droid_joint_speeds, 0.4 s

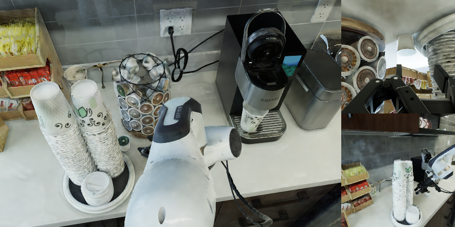R joints 18 11 -27 -125 77 129 -120, 619 51 115, 41 66 -63, -84 55 3, 50. Camera 141 -7 865, 63 -3 -78, -4 -100 0

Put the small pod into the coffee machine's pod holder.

[0.00, 0.18, 0.08, 0.12, 0.11, -0.02, -0.05, 0.44]
